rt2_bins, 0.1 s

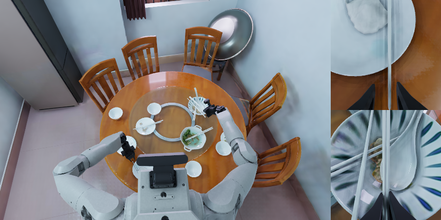R 794 -383 115, 55 39 -74, 58 -82 -1, 7. L 429 223 34, -49 -27 -83, -48 88 -1, 26. Camera -82 3 1459, 56 -3 -83, -6 -100 0

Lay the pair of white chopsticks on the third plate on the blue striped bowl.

0 128 128 128 129 128 127 182 128 128 127 129 129 127 255
